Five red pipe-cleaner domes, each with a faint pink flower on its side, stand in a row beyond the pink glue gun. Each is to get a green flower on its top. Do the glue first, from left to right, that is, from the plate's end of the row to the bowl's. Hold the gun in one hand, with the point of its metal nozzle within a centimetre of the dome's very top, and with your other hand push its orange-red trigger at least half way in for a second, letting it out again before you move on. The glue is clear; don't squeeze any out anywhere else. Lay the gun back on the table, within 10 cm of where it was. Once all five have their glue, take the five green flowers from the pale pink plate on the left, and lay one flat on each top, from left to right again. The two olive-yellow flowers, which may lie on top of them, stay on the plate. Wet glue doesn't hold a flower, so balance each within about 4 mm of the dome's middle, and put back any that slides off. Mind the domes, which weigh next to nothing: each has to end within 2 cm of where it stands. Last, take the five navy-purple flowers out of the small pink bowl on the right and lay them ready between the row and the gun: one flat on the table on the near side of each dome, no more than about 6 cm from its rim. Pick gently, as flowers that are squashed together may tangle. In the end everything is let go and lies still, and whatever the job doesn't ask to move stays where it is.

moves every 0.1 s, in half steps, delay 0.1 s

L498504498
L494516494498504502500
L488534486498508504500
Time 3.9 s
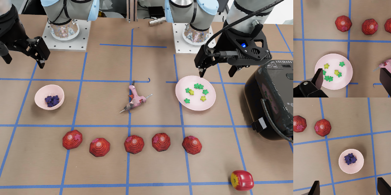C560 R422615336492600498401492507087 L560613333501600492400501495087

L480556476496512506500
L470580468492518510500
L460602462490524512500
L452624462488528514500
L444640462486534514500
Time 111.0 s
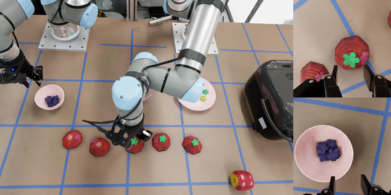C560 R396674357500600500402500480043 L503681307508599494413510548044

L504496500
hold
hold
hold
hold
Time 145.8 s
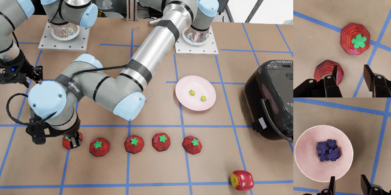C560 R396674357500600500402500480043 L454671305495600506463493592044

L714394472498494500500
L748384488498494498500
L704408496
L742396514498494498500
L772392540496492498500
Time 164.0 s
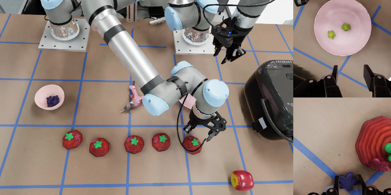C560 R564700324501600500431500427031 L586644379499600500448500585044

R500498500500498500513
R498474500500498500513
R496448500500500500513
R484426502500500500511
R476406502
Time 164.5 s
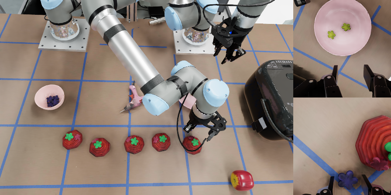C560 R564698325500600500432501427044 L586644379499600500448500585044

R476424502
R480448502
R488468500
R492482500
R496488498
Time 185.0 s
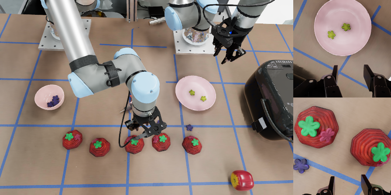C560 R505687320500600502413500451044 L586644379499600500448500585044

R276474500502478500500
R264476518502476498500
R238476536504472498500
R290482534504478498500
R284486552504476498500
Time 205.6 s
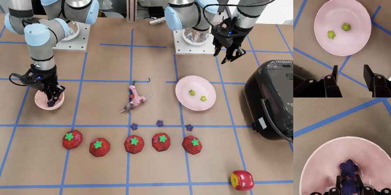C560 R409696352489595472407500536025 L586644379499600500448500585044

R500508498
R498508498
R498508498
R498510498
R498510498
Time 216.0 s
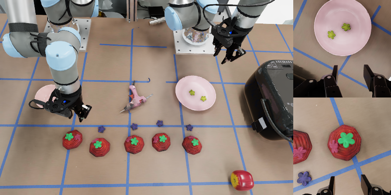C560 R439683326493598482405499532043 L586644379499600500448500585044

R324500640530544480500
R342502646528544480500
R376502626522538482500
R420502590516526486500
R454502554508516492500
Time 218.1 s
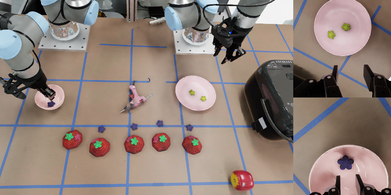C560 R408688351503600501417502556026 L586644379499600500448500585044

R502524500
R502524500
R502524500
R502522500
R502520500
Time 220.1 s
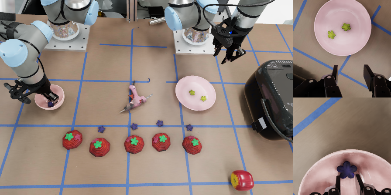C560 R409697351503600501417502556026 L586644379499600500448500585044

R502510500
R500508500
R500506500
hold
hold
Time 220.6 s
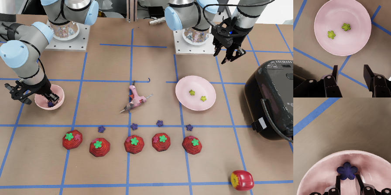C560 R409698352503600501417502556026 L586644379499600500448500585044

hold
hold
R500500500500502500473
R500500500500502500473
R502498500500502500473
hold
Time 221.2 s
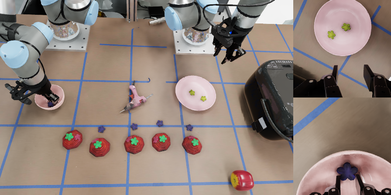C560 R409698351503600501418502557025 L586644379499600500448500585044

R500484500500500500477
R500468500500500500477
R500438498500500500477
R498410496
R500386496
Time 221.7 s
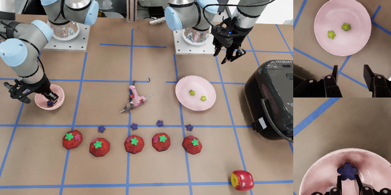C560 R409695352503600501418502557023 L586644379499600500448500585044

R500368496
R502362496
R504360494
R506378494
R508398492
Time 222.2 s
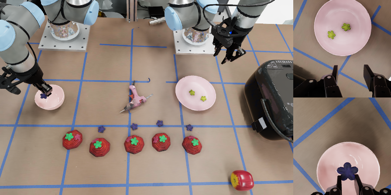C560 R409677351503600501418502557023 L586644379499600500448500585044

R508428494
R506454496
R504474498
R502486498
R500492500
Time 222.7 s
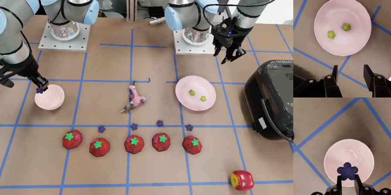C560 R410666350503600501418502557023 L586644379499600500448500585044

R500496500
hold
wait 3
R510512488500498500490
R536542460500494502490
R576584424500490502490
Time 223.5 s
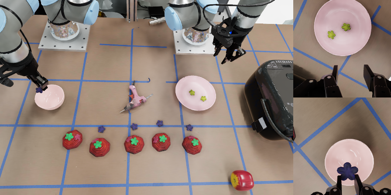C560 R410666350503600501418502557023 L586644379499600500448500585044

R618630394500488502490
R654666384500486502490
R630640410500488502490
R632642426500488502490
R608618450500492502490
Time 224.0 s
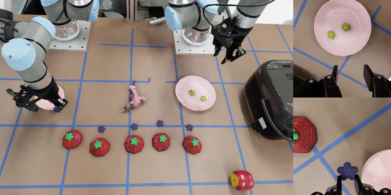C560 R426683336502600501414501552023 L586644379499600500448500585044

R578586466500494502490
R550556480
R528532490
R514516496
R506508498
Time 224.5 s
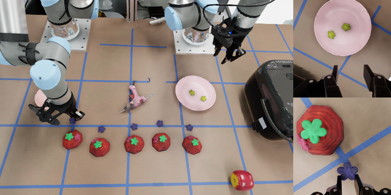C560 R438695331501600501413500549023 L586644379499600500448500585044

R502504498
hold
hold
hold
hold
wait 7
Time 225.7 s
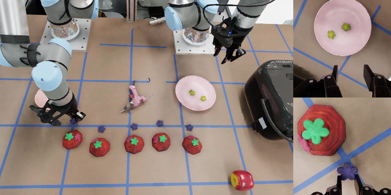C560 R438696331501600501413500549023 L586644379499600500448500585044

hold
R502504502
R502506502
R502508500
R502510500
R502510500
R502512500
R502510500
R500510500
R500510500
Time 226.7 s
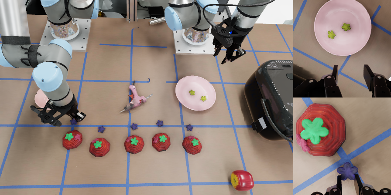C560 R438697331501600501413500549023 L586644379499600500448500585044

R500510500
R500510500
R502510500
R502510500
R502512500
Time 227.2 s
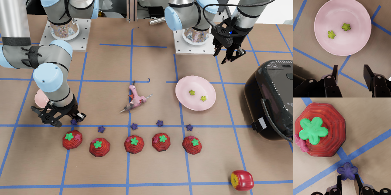C560 R438698331501600501413500549023 L586644379499600500448500585044

R500510500
R500508500
R500506500
R500504500
hold
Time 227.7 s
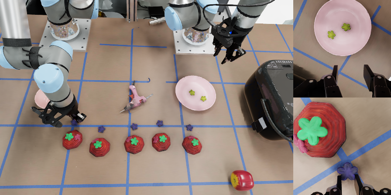C560 R438699331501600501413500549023 L586644379499600500448500585044

hold
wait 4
R502500500498500500521
R502498500498500500521
R500482500498500500521
R498464502500500500521
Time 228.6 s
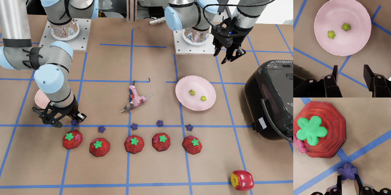C560 R438700331501600500413500549027 L586644379499600500448500585044

R492446504500500500516
R488438508
R488448506
R490462504
R494478502
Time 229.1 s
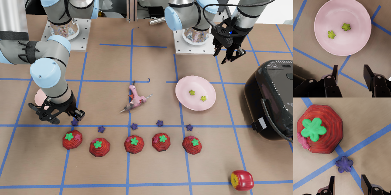C560 R437693332501600501413500549044 L586644379499600500448500585044

R496486500
R498492500
R498494500
R498496498
hold
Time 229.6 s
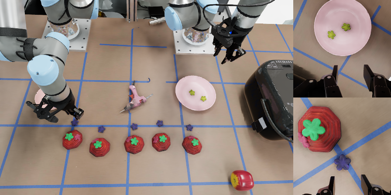C560 R437691332501600501413500549044 L586644379499600500448500585044

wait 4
R478480504
R424428516
R354360544
R294300586500498500500
R324328580
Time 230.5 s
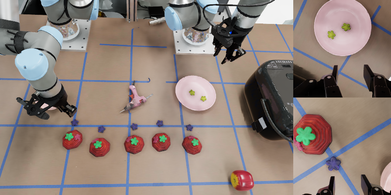C560 R425680334501600500413500549044 L586644379499600500448500585044

R316314614
R372370592
R380370610
R406396600
R434424578
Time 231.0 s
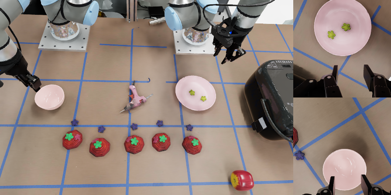C560 R403658347500600500412500548044 L586644379499600500448500585044

R458452552
R478476530
R490490516
R496496508
R500500504
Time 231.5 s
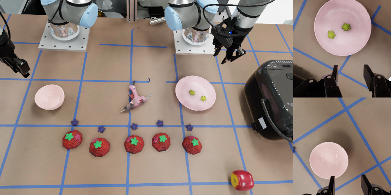C560 R396650355500600500412500548044 L586644379499600500448500585044

hold
hold
hold
hold
hold
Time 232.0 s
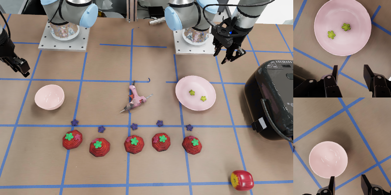C560 R396650355501600500412500548044 L586644379499600500448500585044

hold
hold
hold
hold
hold
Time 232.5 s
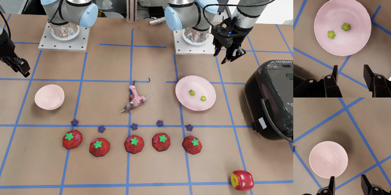C560 R396650355501600500412500548044 L586644379499600500448500585044

hold
hold
hold
hold
hold
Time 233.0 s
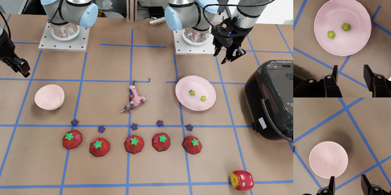C560 R396650355501600500412500548044 L586644379499600500448500585044

done
